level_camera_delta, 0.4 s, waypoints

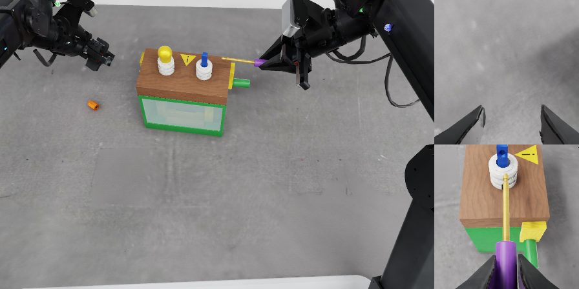R 115 498 428, -69 72 9, 12 0 99, 13. L -212 596 525, 39 79 46, 80 -5 -60, 39. Camera 704, 5 89 46, 100 -5 0

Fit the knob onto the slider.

R497499497499498502487 L487521479498560546499
